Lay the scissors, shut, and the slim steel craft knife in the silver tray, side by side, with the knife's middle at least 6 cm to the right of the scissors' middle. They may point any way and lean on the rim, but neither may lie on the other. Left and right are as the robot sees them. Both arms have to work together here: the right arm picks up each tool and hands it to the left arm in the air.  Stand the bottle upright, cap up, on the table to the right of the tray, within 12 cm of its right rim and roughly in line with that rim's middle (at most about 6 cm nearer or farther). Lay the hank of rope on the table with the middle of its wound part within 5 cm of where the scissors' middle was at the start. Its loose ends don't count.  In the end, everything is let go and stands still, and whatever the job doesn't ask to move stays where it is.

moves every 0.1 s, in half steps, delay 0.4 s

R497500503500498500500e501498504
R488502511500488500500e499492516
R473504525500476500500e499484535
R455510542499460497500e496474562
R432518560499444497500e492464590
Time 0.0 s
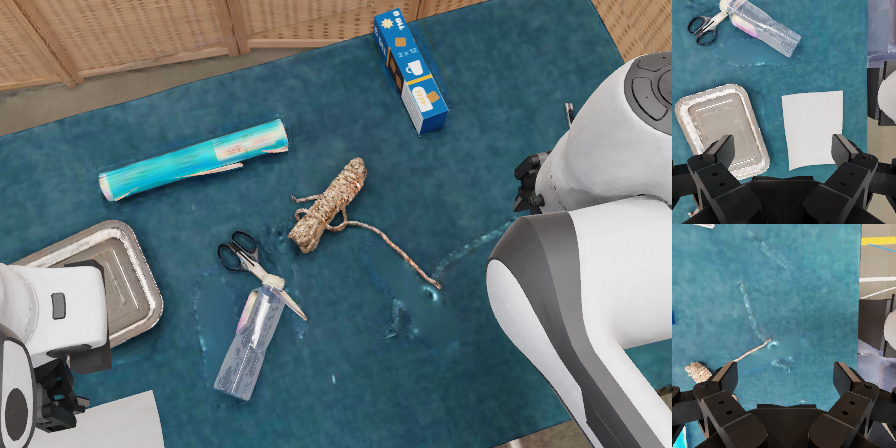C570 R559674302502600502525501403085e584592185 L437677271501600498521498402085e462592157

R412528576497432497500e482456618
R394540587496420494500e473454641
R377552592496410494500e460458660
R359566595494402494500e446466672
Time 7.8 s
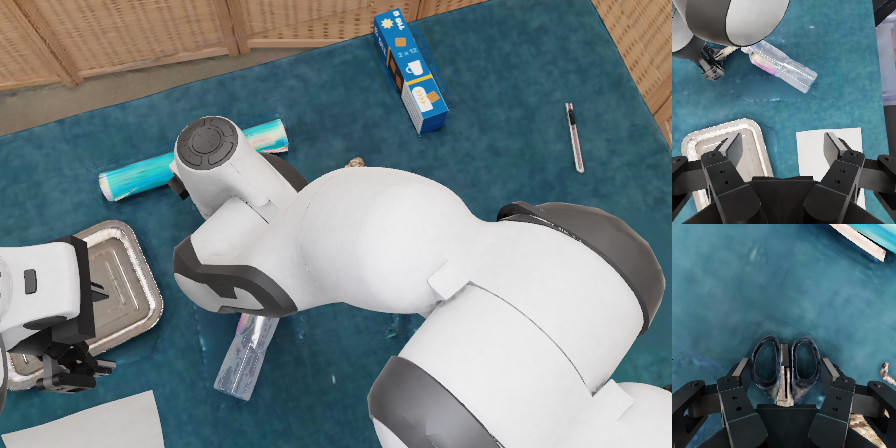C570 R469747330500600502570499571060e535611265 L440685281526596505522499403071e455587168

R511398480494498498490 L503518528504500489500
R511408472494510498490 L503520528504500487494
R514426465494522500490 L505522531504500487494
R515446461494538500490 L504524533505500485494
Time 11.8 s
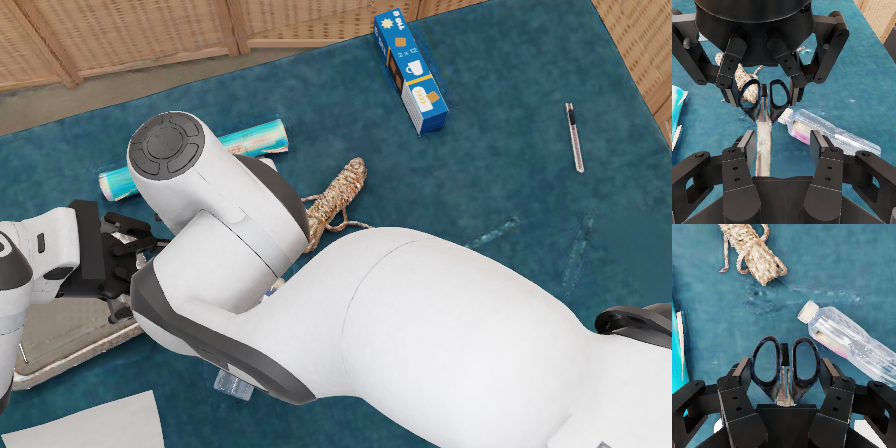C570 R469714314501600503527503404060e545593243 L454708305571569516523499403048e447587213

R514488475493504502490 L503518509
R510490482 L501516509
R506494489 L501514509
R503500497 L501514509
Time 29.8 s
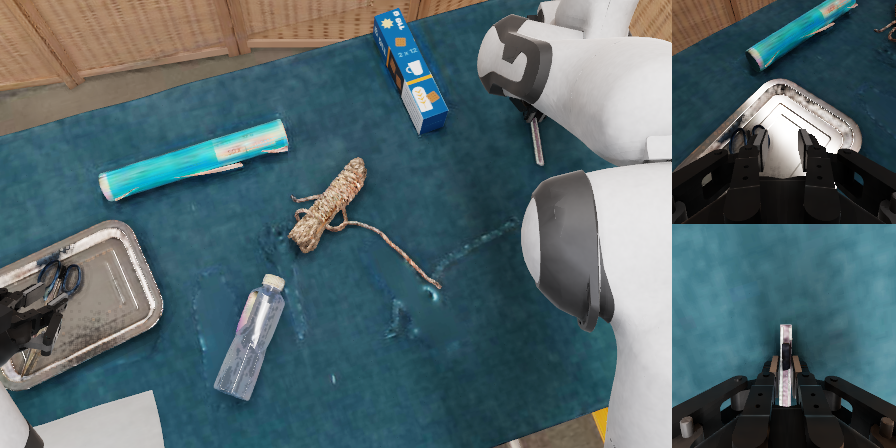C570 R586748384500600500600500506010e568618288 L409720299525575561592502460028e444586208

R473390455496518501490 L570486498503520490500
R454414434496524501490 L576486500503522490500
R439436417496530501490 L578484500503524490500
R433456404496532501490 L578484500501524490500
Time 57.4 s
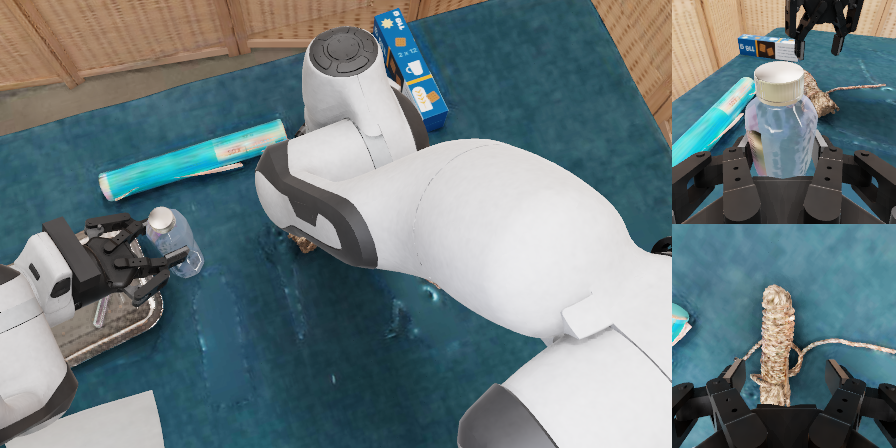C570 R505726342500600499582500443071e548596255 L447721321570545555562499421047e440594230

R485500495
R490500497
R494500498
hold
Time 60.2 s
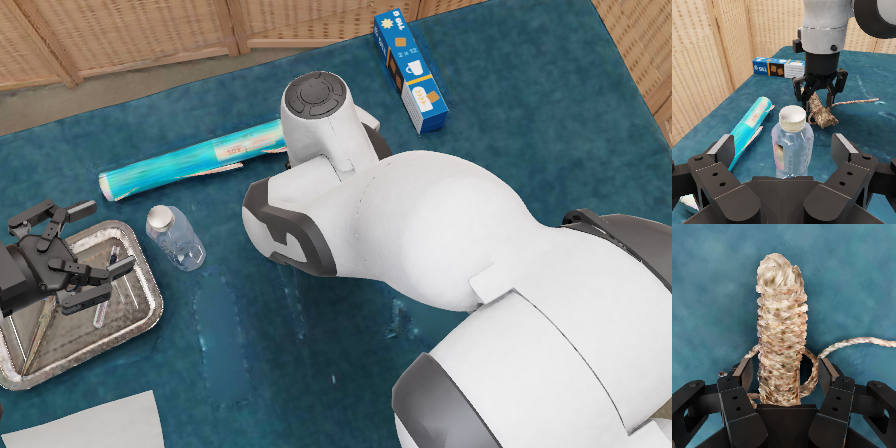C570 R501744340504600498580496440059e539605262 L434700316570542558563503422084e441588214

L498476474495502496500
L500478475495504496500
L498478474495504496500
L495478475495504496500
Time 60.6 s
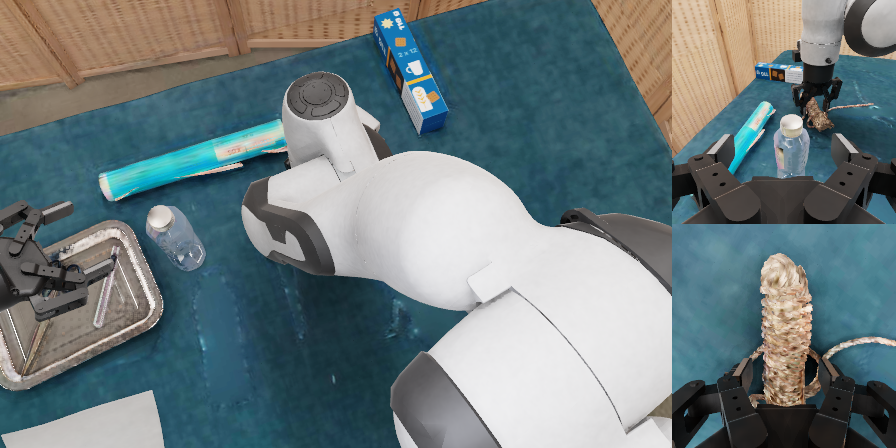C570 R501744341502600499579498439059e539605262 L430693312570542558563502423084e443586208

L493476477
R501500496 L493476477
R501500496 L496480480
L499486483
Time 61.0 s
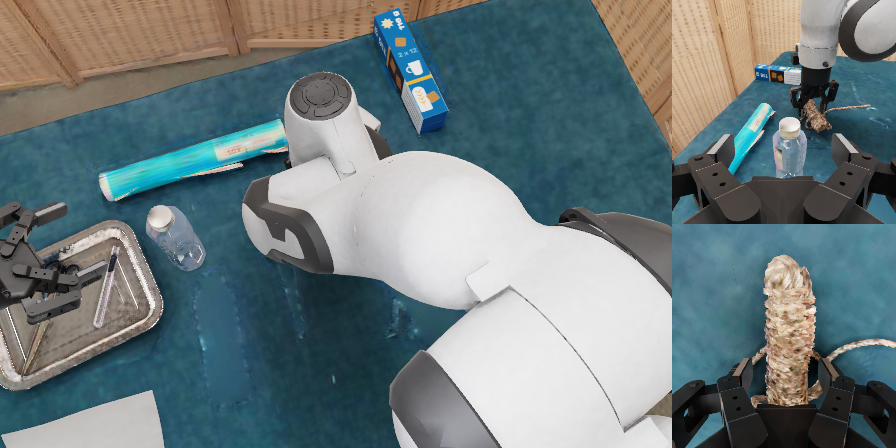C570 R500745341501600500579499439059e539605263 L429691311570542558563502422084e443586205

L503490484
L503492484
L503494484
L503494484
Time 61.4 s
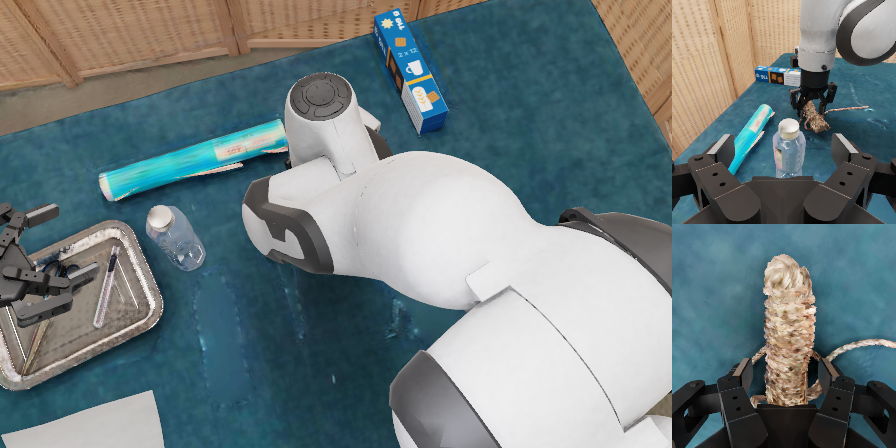C570 R500745341501600500580499439059e539605263 L428689310570542558563502422084e444585204

L502494488
L502494492
L503496497
hold
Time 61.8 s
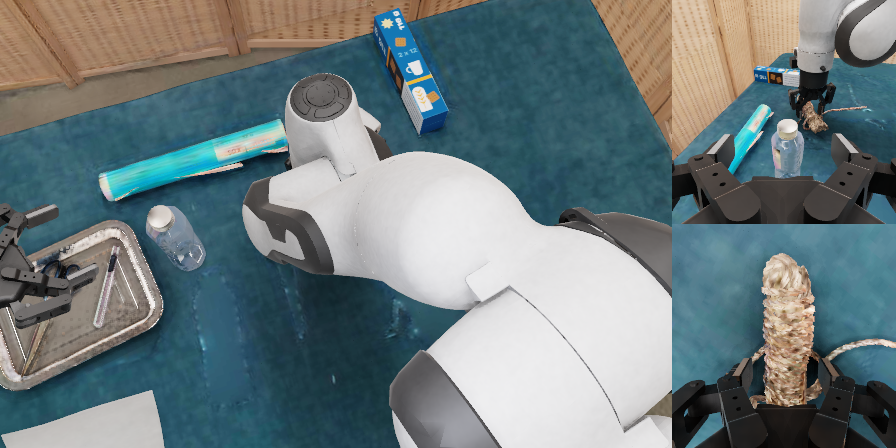C570 R500745341501600500580499439059e539605263 L428688309571542557562501422084e444585203

hold
L502504501
hold
hold
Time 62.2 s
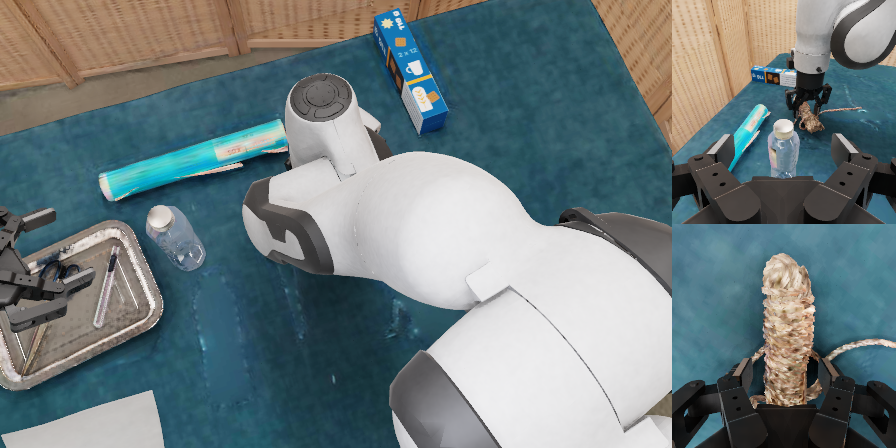C570 R500745341501600500580499439059e539605263 L428687308571542556562500422084e444585202

hold
hold
R501498498500500500460
R501498498500500500460
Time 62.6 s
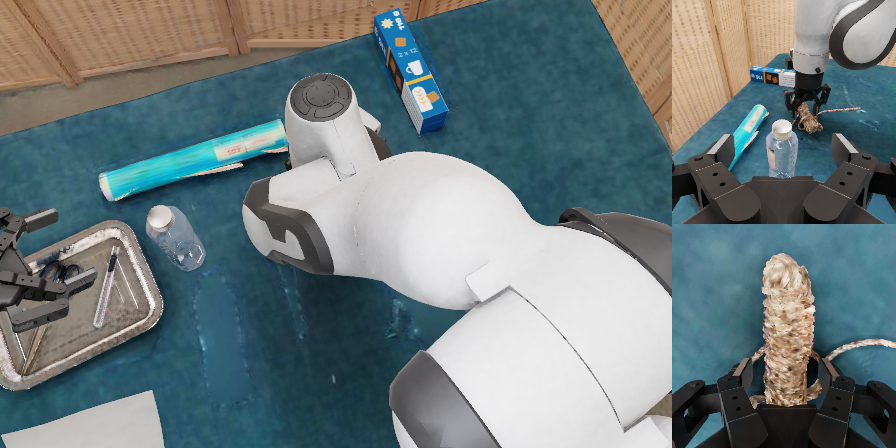C570 R500745341501600500580499439059e539605263 L429687308571542556562499421084e444585202

R501500498500500500460
R501500498500500500460
R500502500500500500463
R500502500500500500464
R500482500500500500464
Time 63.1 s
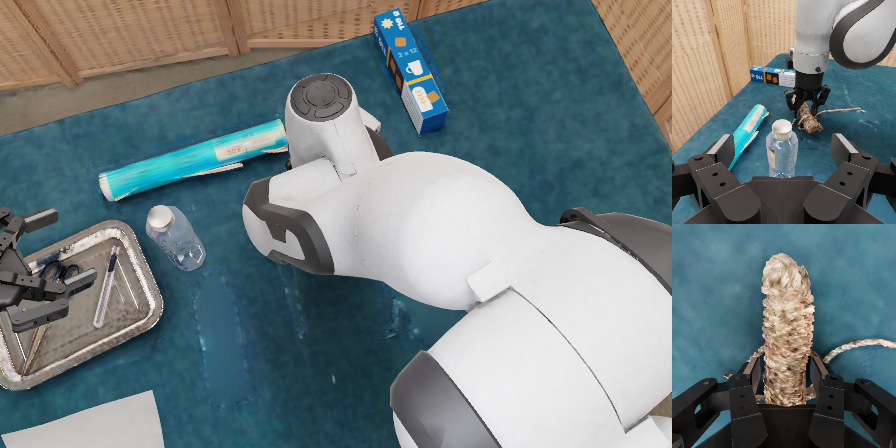C570 R500745341501600500580499439037e539605263 L428687308571542556562499421084e444585202

R500462500500500500464
R490432491
R483410480
R469416458
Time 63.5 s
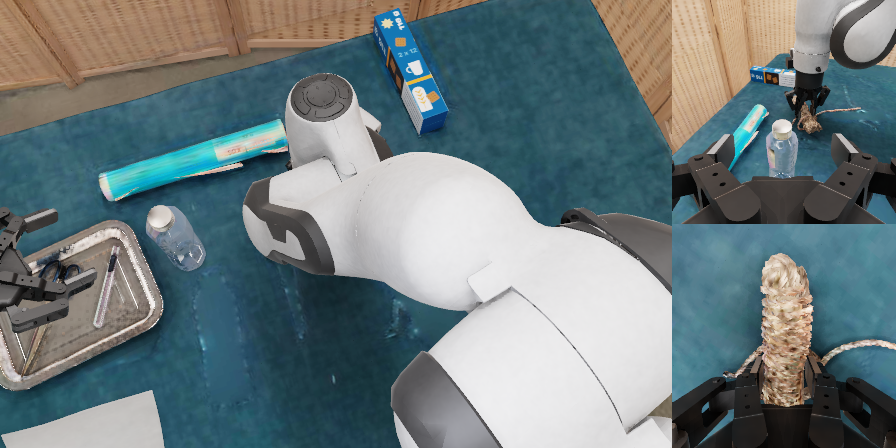C570 R500745341501600500580499439037e539605262 L428687308571542556562499421084e444585202

R462432443
R455458431497502495490
R454480428498502493490
R454492428498502493490
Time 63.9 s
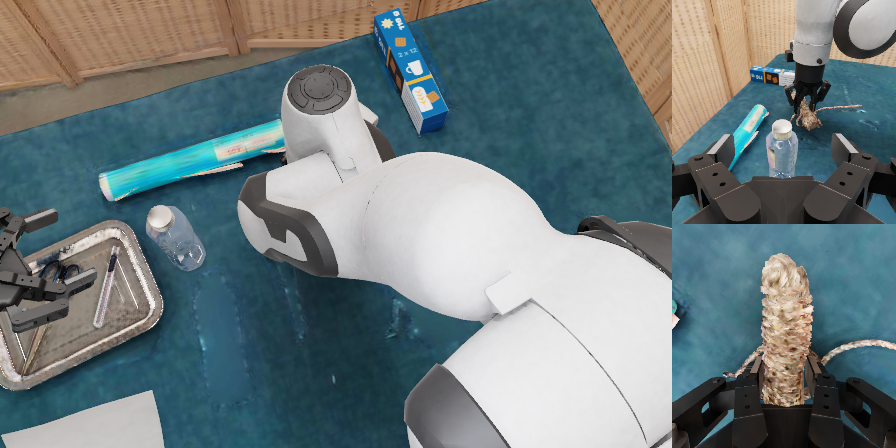C570 R497737340498600501580502440037e541602259 L428687308571542556562499421084e444585202

R453496432499502491490
R450496435500502494490
R447496436500502494490
R454512447500502494490
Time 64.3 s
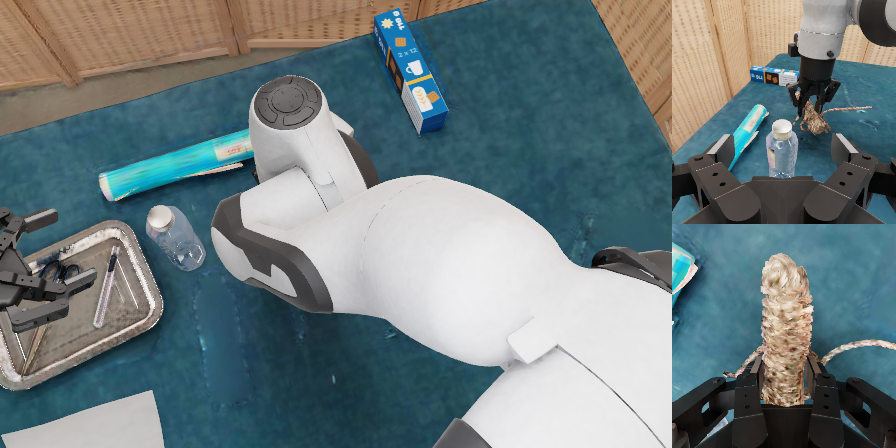C570 R488731330497600500580502440037e543598253 L428687308571542556562499421084e444585202

R465526459502502494490
R478532476502502494490
R489540494504504495490
R496544507504504495490
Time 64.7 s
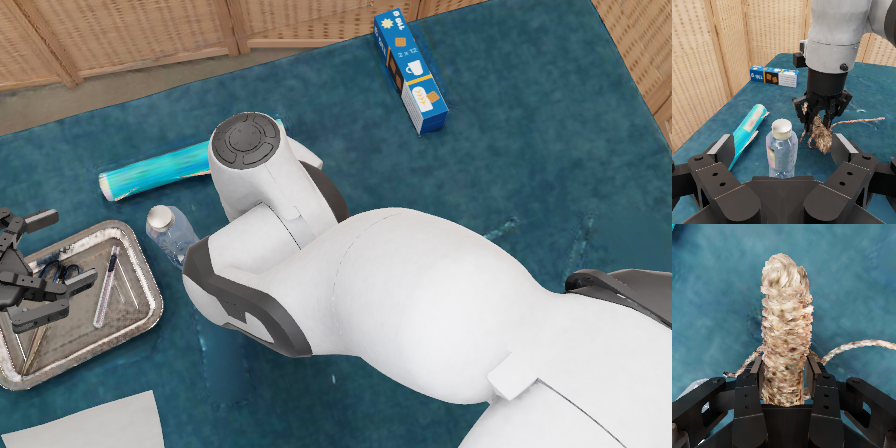C570 R479732319498600499580501441037e540598249 L429688308572542556562499421084e444585202

R498542514503504497490
R496538513
R494532513
R492528512
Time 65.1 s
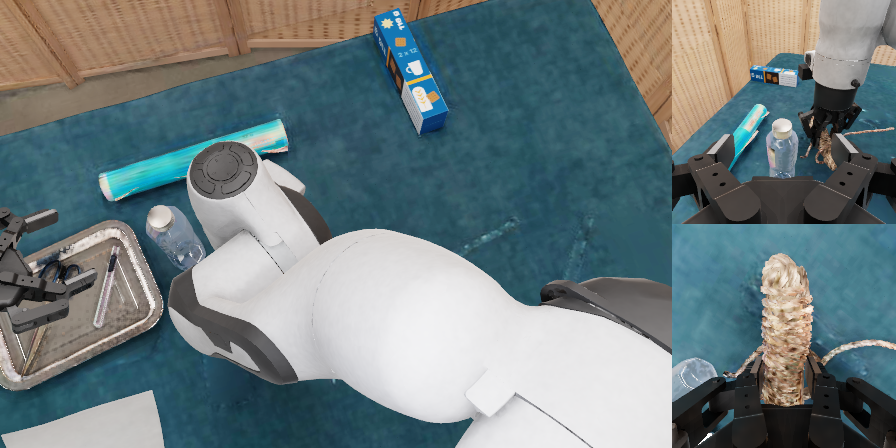C570 R475735313499600498580500441037e538598248 L428688308571542556562500421084e444585202

R492526512
R491522514
R491520514
R491520514
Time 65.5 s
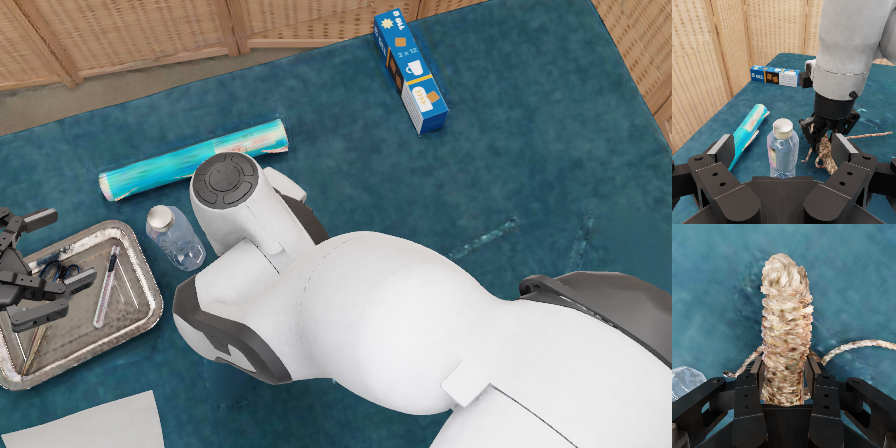C570 R476740313500600499580499441037e536600250 L428688308571542556562500421084e444585202

R491518514
R489516513
R489512513
R489510513
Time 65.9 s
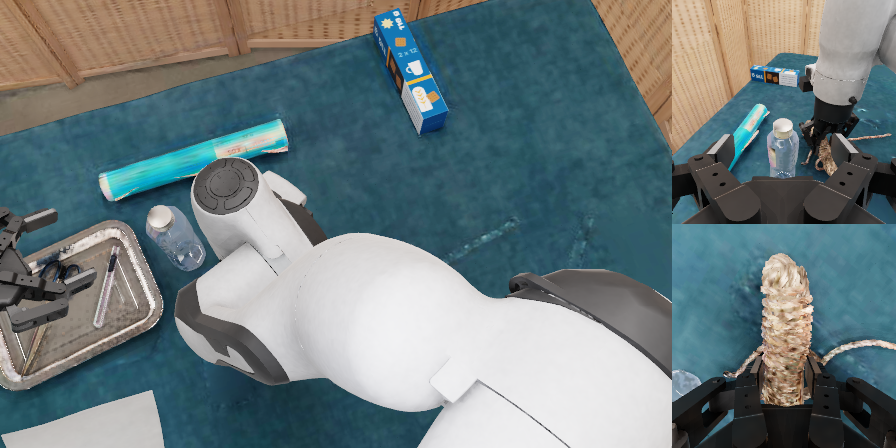C570 R476742313501600499581499441037e535601250 L428688308571542556562500421084e444585202

R489508515
R491508516
R491508514
R492508512
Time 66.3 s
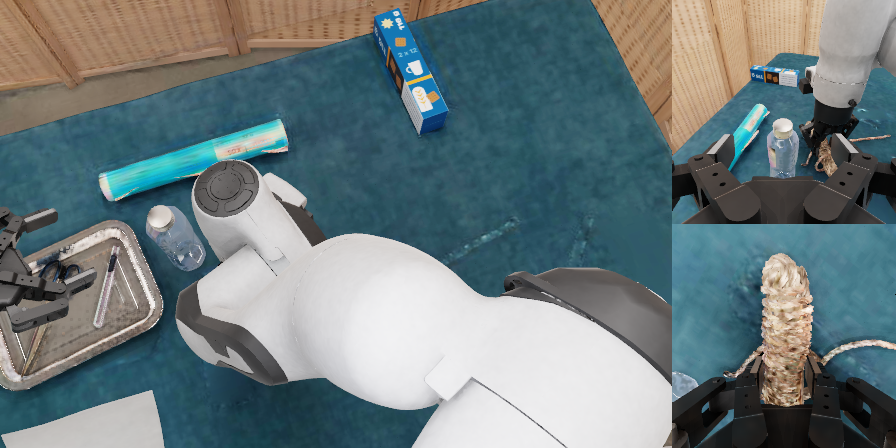C570 R476743313501600499581499441037e534602251 L428688308571542556562500421084e444585202

R494506506
R495502503
hold
hold
hold
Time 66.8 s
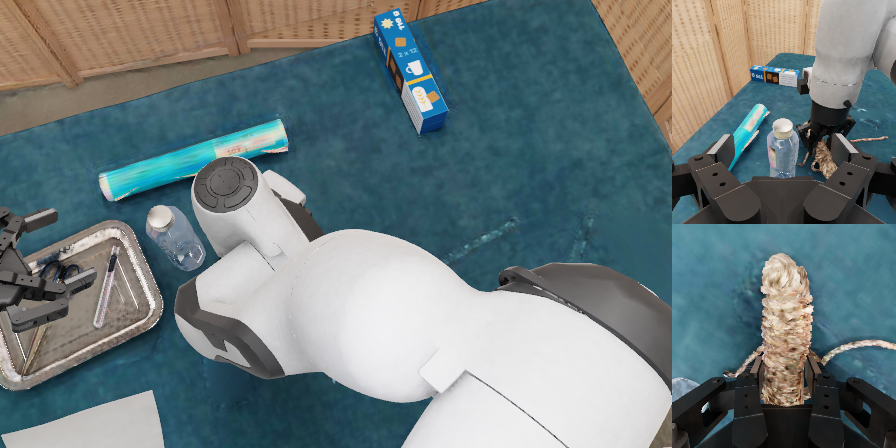C570 R475744315500600499580499439037e533603252 L428688308571542556562500421084e444585202

hold
R503500497
R503500497
hold
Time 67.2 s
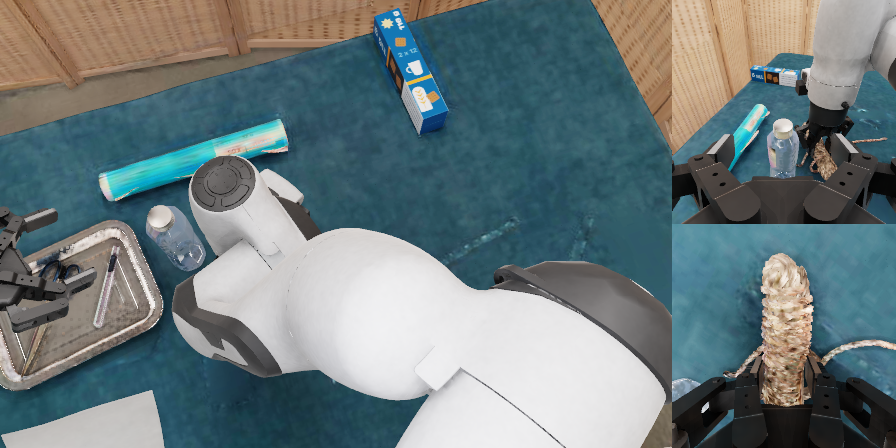C570 R475744315500600500579500439037e533603252 L428688308571542556562500421084e444585202

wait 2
R503500497501498498527
R503498497501498498527
R503498497501498498527
R503498497501498498519
R503476497501498498510
R503456497
R508414496
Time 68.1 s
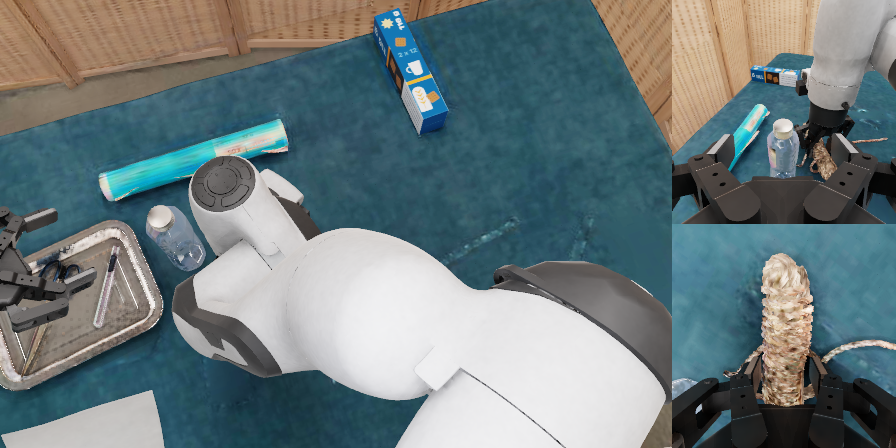C570 R475744315500600500579500439049e533603252 L428688308571542556562500421084e444585203

R515378499
R528354497
R542344493
R549368486
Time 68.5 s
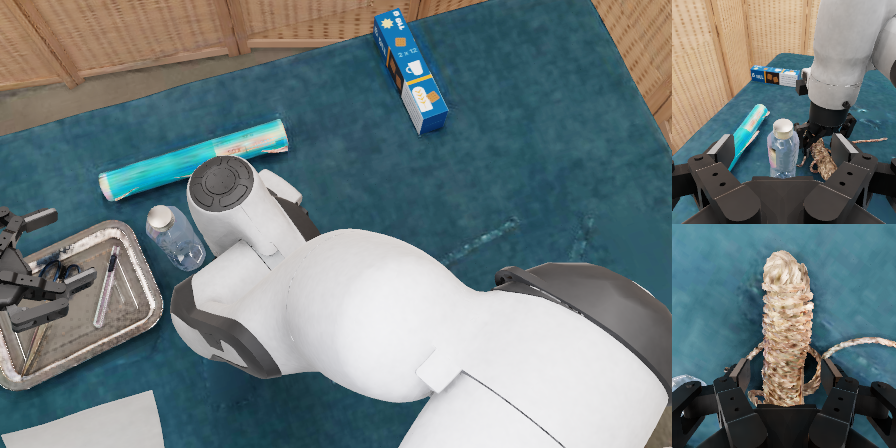C570 R474743314500600499580500440064e534602251 L428688308571542556562500421084e444585203

R552396483
R542438482
R532470485
R522490490
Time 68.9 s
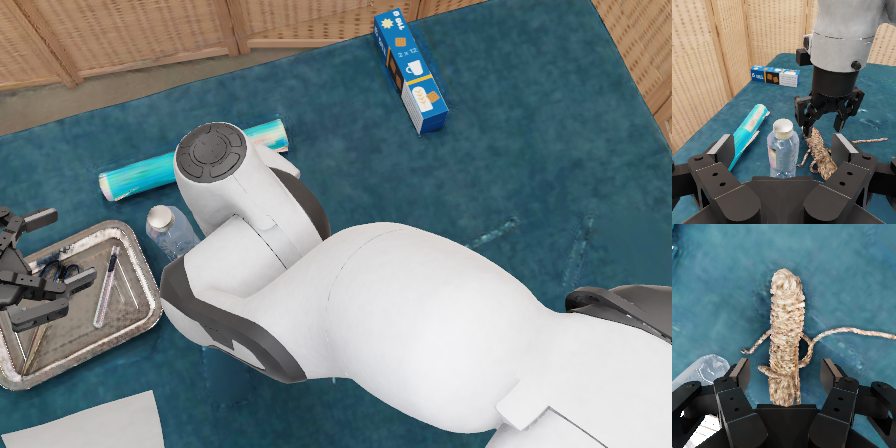C570 R476722315500600499580500440064e544595245 L428688308571542556562500421084e444585203

R519498494
R516498497
R513496498
R509492499
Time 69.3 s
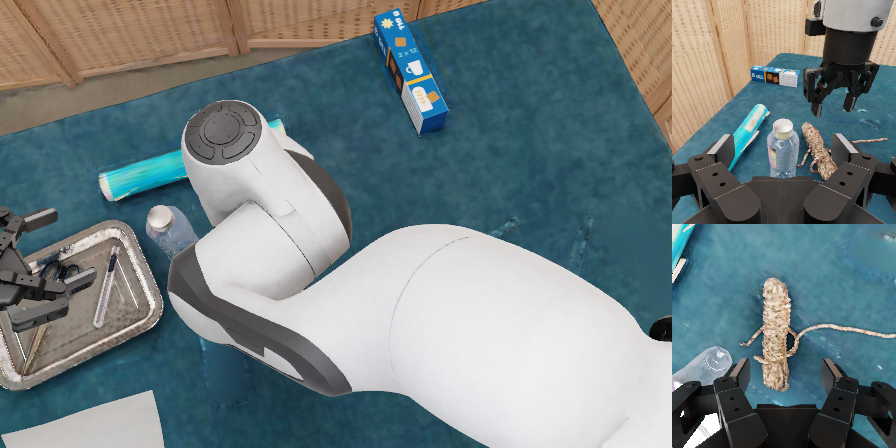C570 R479714314499600499580500440064e551590242 L428688308571542556562500421084e444585203

R504492499
R502494501
hold
hold
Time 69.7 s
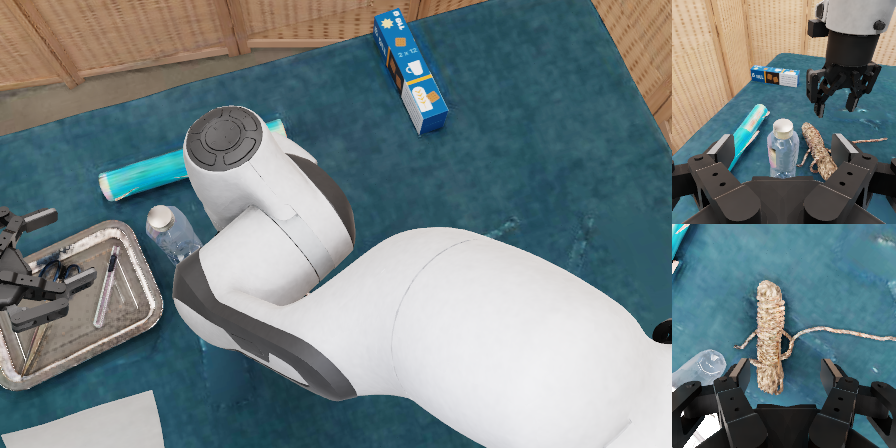C570 R481715313501600500580499440064e551590241 L428688308571542556562500421084e444585203

hold
hold
hold
hold
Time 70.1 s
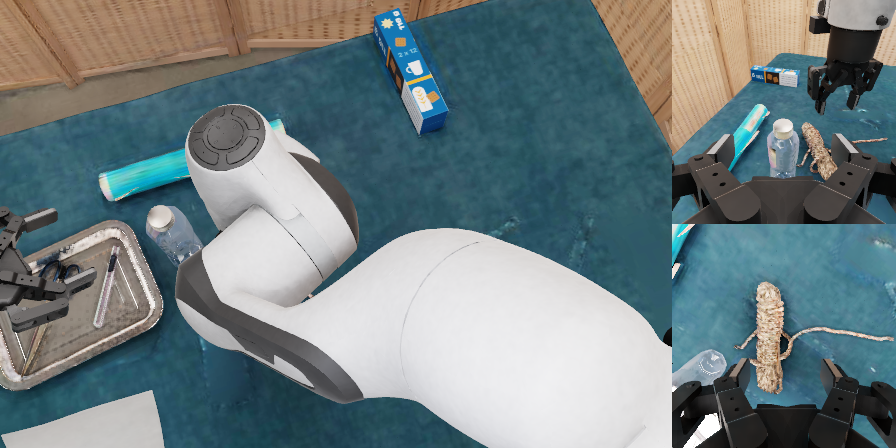C570 R481714313501600500580499440064e552590241 L428688308571542556562500421084e444585203

hold
hold
hold
hold
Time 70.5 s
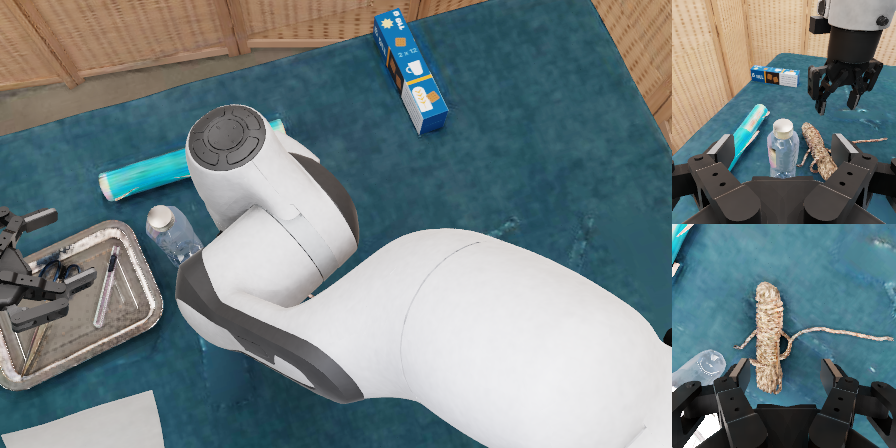C570 R481714313501600500580499440064e552590241 L428688308571542556562500421084e444585203

hold
hold
hold
hold
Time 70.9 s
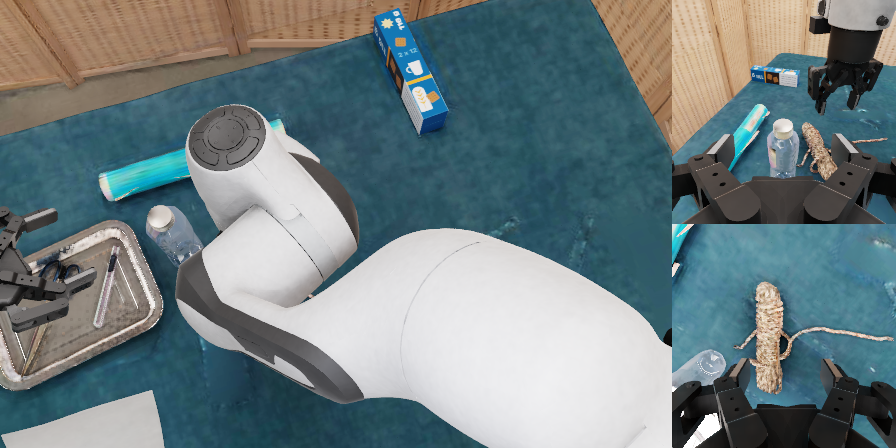C570 R481714313501600500580499440064e552590241 L428688308571542556562500421084e444585203

done
